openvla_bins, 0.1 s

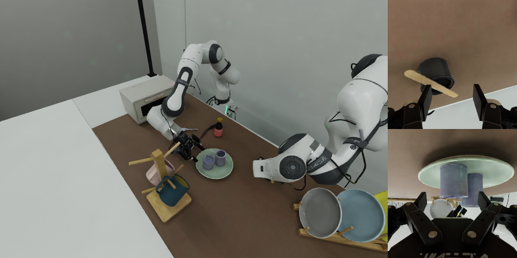R 35 139 918, 75 66 10, 44 -60 67, 84. L 349 197 835, 18 25 95, -67 -68 30, 55. Camera 787, 0 -75 -66

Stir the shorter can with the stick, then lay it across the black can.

128 128 128 128 128 128 244 133 136 123 128 125 105 162
